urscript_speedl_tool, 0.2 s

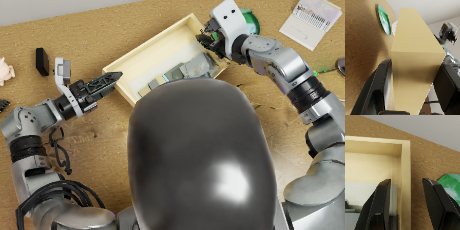R 73 644 449, -56 50 65, 76 1 65, 33. L -114 650 341, 82 4 56, 20 -96 -22, 41. Camera 764, 0 93 37, 100 0 0

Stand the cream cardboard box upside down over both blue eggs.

speedl(in_tool([0.007, 0.032, -0.158, -0.06, -0.06, 0.07]), a=5) # right
rq_move(149) # right
speedl(in_tool([0.030, 0.013, -0.050, 0.17, 0.22, 0.18]), a=5) # left
rq_move(160) # left
